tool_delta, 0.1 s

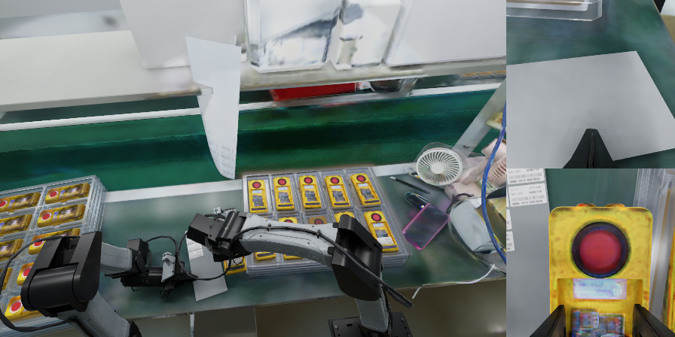R -86 736 333, -8 92 37, 98 0 22, 43. L -212 833 277, 89 44 11, 13 -3 -99, 0. Camera 847, -3 76 65, 100 3 0

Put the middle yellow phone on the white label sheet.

R498472508499500499515 L482499501500489503500
